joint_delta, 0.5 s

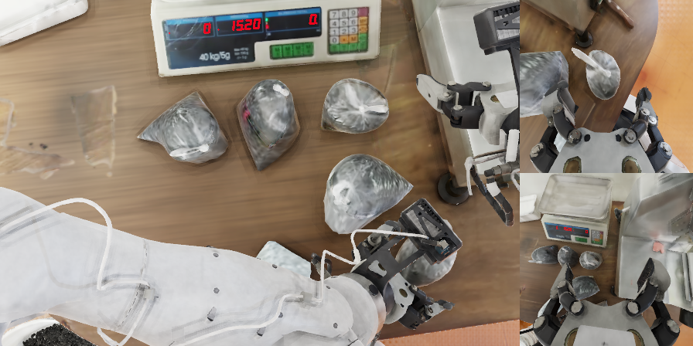R joints 27 -12 -23 -136 5 49 28, 454 -243 279, 81 11 -58, 14 -99 0, 119. L joints -4 -89 30 -109 -23 37 1, 248 -189 99, 24 -67 -70, -86 -48 17, 108. Camera 231 19 875, 21 -3 -98, -12 -99 0

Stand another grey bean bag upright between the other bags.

R500500500500500500500501 L542434517615511462494499
